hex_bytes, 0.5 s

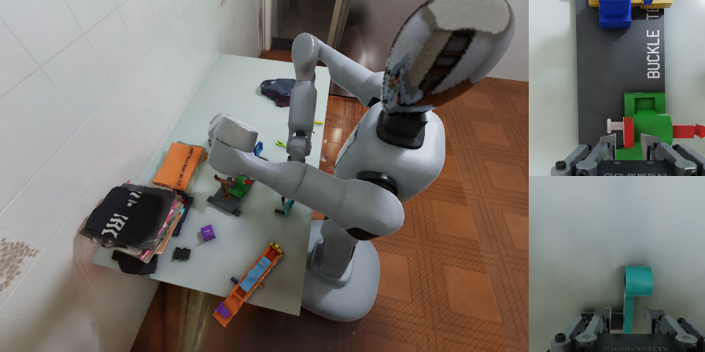R 106 1009 534, -10 91 -41, 96 -3 -29, 32. L -130 912 649, 3 100 6, 87 0 -49, 24. Camera 1041, 0 82 57, 100 0 0

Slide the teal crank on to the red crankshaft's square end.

8018068A3800800800B9E801803818800800800CB5
